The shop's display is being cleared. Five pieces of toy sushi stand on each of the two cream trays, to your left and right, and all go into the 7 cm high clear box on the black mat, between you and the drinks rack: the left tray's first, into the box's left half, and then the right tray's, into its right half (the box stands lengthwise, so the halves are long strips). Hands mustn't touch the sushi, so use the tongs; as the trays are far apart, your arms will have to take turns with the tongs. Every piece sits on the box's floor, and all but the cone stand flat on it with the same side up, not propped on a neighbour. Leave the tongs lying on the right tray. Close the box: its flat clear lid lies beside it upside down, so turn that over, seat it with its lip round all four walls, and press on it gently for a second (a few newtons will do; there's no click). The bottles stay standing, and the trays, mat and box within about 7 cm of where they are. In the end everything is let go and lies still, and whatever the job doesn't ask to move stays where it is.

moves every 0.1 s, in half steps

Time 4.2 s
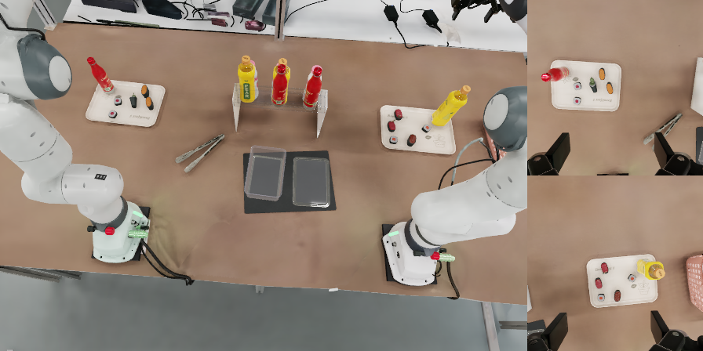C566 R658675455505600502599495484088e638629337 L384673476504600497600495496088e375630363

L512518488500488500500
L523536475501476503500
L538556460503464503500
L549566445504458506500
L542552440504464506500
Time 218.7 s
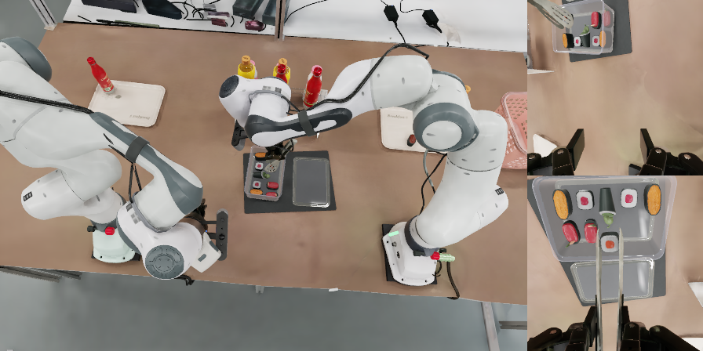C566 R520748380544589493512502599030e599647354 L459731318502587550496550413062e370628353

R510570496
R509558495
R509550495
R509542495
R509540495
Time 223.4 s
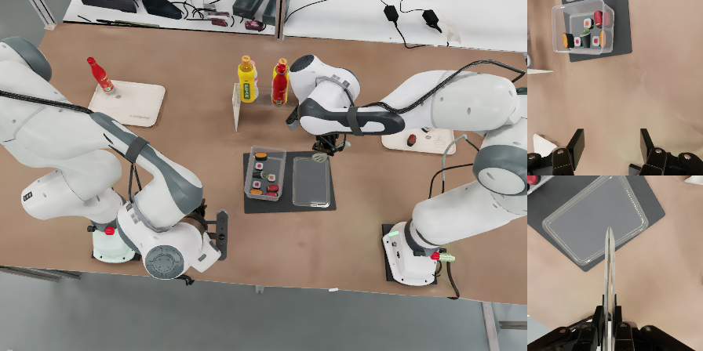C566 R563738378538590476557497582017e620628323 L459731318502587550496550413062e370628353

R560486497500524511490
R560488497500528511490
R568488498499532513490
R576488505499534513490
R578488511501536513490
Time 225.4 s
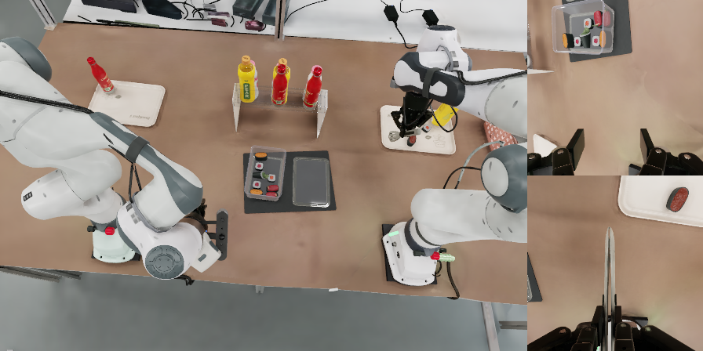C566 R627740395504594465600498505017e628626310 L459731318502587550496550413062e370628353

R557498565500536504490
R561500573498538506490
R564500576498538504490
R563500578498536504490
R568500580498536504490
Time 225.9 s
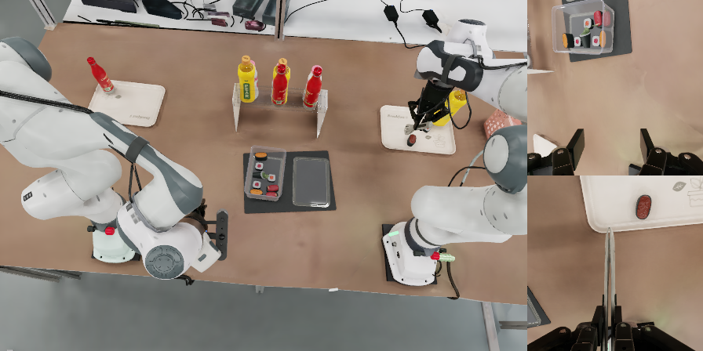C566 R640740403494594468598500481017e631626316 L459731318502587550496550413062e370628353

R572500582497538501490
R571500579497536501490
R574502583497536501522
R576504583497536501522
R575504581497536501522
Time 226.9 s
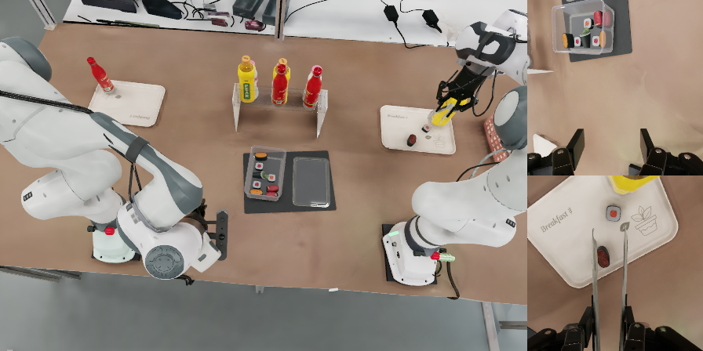C566 R666743420483595475582500443038e642629334 L459731318502587550496550413062e370628353

R530542553498518504500
R523536549498514504500
R515526543498510504500
R508522538498508504500
R503520534498506504500
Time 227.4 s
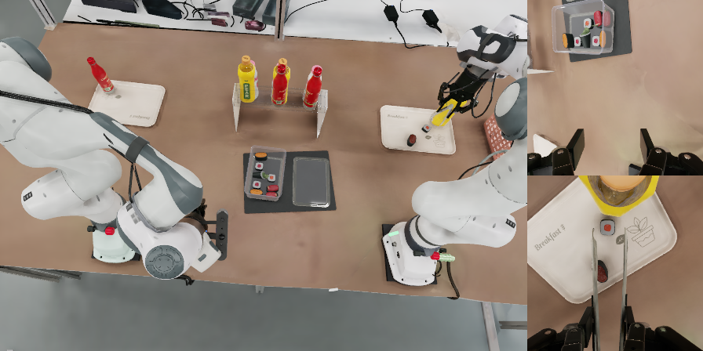C566 R671750424481595476578499437038e646631340 L459731318502587550496550413062e370628353

R501520533498506504500
R502522531498504504500
R502524531498504504500
R503524529498504504500
R501522529498504504500
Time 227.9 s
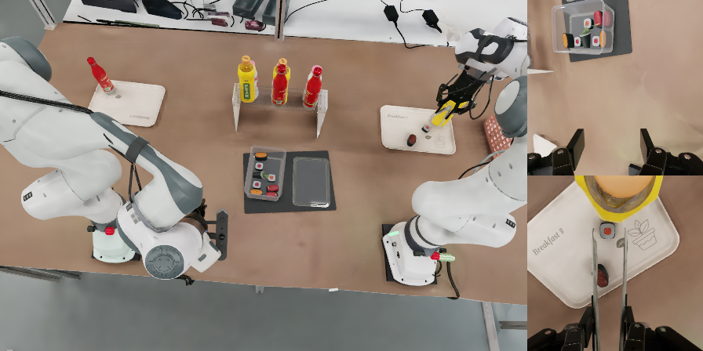C566 R672753424481595476577499436038e647631341 L459731318502587550496550413062e370628353

R502516527498504504500
R500512526498504504500
R500508526
R500506526
R500504526
R500504526
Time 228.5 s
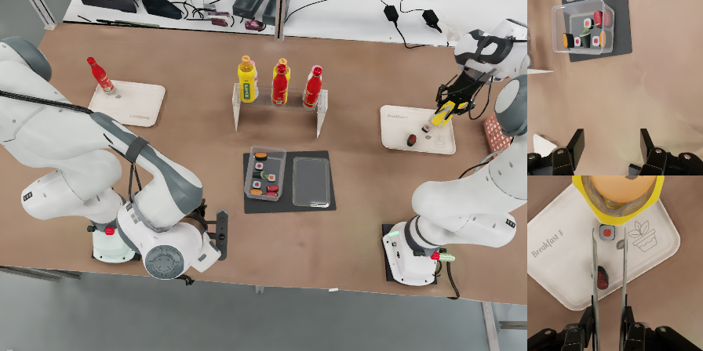C566 R672754425481595476577499436038e648632343 L459731318502587550496550413062e370628353

R499504523
R497504518
R494502510
R492498503
R492496499
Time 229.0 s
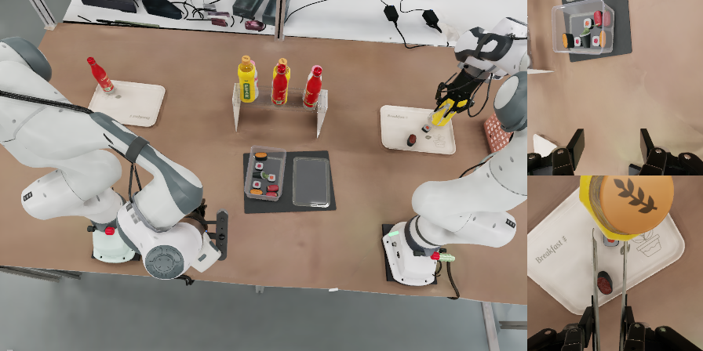C566 R672756428479595476576500435038e649634346 L459731318502587550496550413062e370628353

R493494497
R495494496
R495496496
R498496495
R500496496
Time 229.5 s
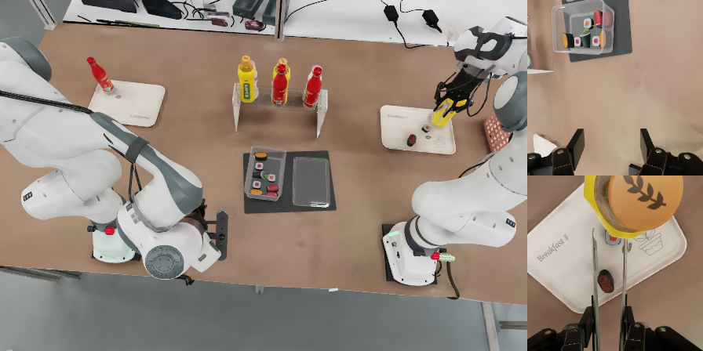C566 R672755428479595476576500435038e649634346 L459731318502587550496550413062e370628353

R500496496
R500496496
R500496496
R500496496
R500496496
R498498495
R498500495
R498502495
R498502495
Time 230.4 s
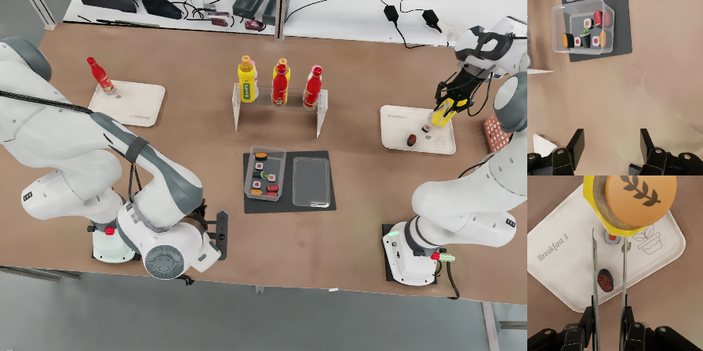C566 R672755428479595476576500435038e649633345 L459731318502587550496550413062e370628353

hold
hold
hold
hold
R498500506502512501500
R494500508502524501500
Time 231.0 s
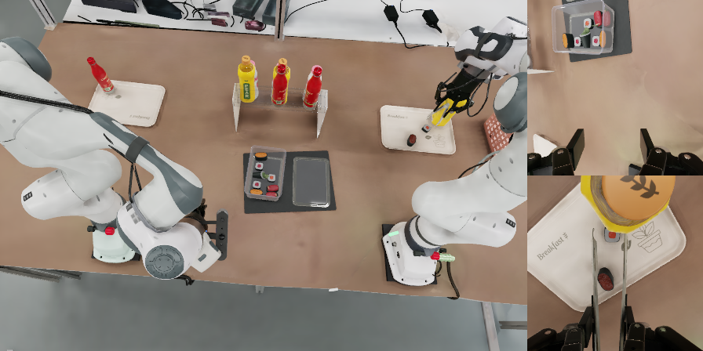C566 R671755428478595476574500433038e648633345 L459731318502587550496550413062e370628353

R493500512503538499500
R494500515501548498500
R493500517501552498500
R493498517501554498500
R495498517501554498500
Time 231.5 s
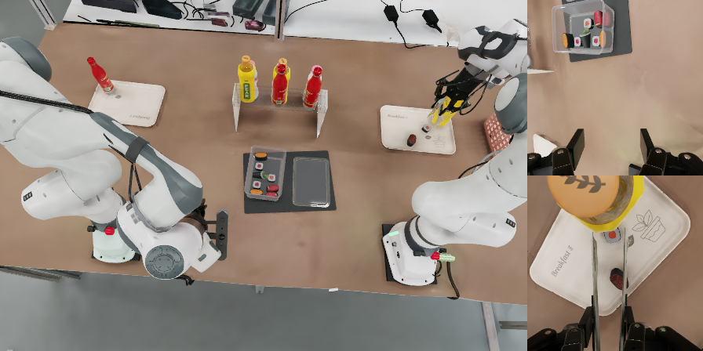C566 R669754431472595484550500413038e648633344 L459731318502587550496550413062e370628353

R497498518501554498500
R499500513501538498500
R500500511501534498500
R499500513501532498500
R500500511501524498500
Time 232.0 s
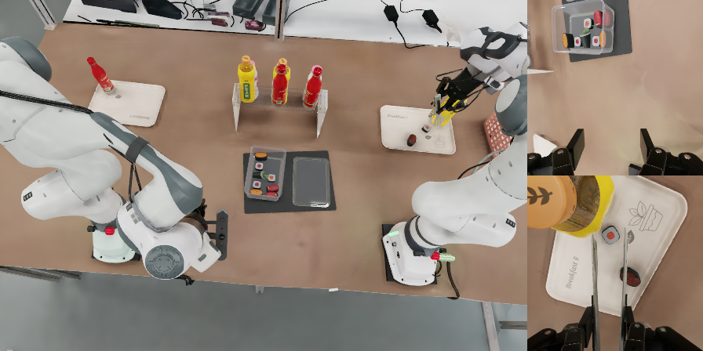C566 R668754433470595492526500404038e648632342 L459731318502587550496550413062e370628353

R501500507501514498500
hold
hold
hold
hold
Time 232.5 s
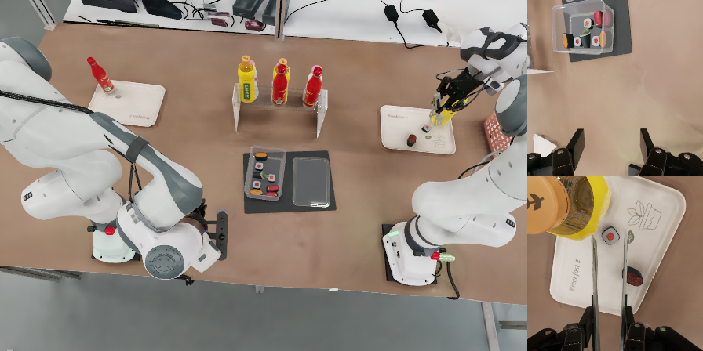C566 R668754433470595493522500403038e648632342 L459731318502587550496550413062e370628353

hold
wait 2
R500500496500488500500
R501500492501478498500
R506502485501464498500
R511502479502454496500
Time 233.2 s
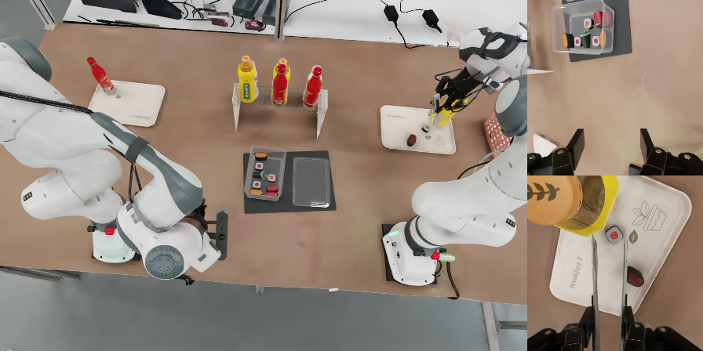C566 R667754434470595493530502405038e647632342 L459731318502587550496550413062e370628353

R516502472498446495500
R519500471499442493500
R516500476496456494500
R519498480498456495500
R522496479498454495500
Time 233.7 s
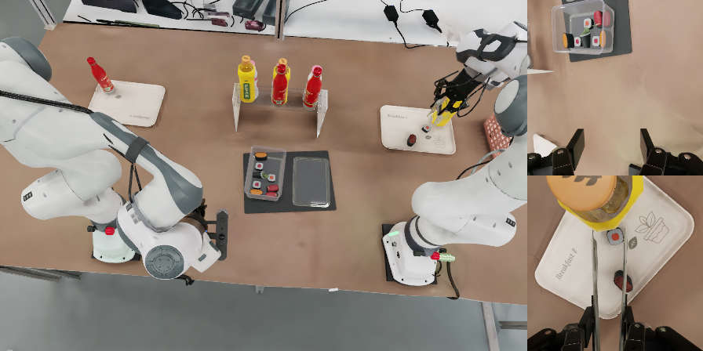C566 R669755431474596487553503415038e647632342 L459731318502587550496550413062e370628353

R521496481496460494500
R520496482496464494500
R520496484496464494500
R518496488496470494500
R515494489495478496500
